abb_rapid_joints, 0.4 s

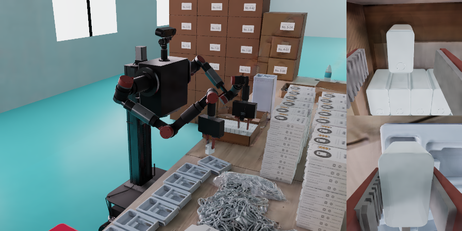R joints 155 -98 -109 -71 20 134 -51, 457 -162 108, 0 1 -100, 98 -18 0, 28. L joints -137 -93 138 -89 -37 120 26, 497 198 103, 1 -1 -100, -100 -9 -1, 48. Torso joints 483. Base. Camera 1166 -1595 859, -52 78 -34, 83 55 0
T_ROB_R: MoveAbsJ [154.9,-97.6,-108.5,-71.3,19.9,133.5,-50.6], vmax, fine, tool0;
T_ROB_R: g_MoveTo 27.9;
T_ROB_L: MoveAbsJ [-137.5,-92.6,137.9,-89.1,-37.4,119.7,25.9], vmax, fine, tool0;
T_ROB_L: g_MoveTo 47.8;
Set_torso [483.0];
Set_base [0.0,0.0,0.0];

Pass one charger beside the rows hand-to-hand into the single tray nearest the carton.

T_ROB_R: MoveAbsJ [153.9,-98.0,-107.6,-71.9,18.3,133.7,-51.7], vmax, fine, tool0;
T_ROB_R: g_MoveTo 0.0;
T_ROB_L: MoveAbsJ [-137.1,-92.3,138.0,-89.2,-37.1,119.5,26.0], vmax, fine, tool0;
T_ROB_L: g_MoveTo 48.5;
Set_base [-0.1,0.0,0.0];
